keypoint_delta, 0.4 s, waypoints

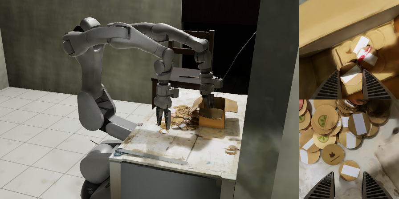R 76 758 1667, 1 100 0, 61 0 -79, 63. L 369 758 1869, 17 98 -11, -59 1 -81, 51. Camera 796, 0 34 94, 100 0 0

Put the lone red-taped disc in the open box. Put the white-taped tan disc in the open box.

R505511502499499505504499497 L502498498504499501499499494
